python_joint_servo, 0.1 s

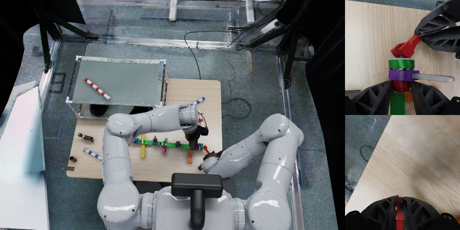R joints -6 -68 -58 -119 -68 6 63, 296 -117 43, 48 -4 -88, -53 78 -33, 8. L joints 19 -75 18 -73 -43 41 -46, 334 -47 56, -27 -27 -92, -96 5 27, 21. Camera -23 53 1304, 38 2 -92, 5 -100 0
right.servo_j([-0.109, -1.188, -1.009, -2.084, -1.187, 0.099, 1.107])
right.gripper.move(0.008)
left.servo_j([0.332, -1.305, 0.311, -1.268, -0.757, 0.719, -0.806])
left.gripper.move(0.021)

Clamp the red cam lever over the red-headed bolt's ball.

right.servo_j([-0.162, -1.172, -0.965, -2.073, -1.170, 0.192, 1.146])
right.gripper.move(0.000)
left.gripper.move(0.009)
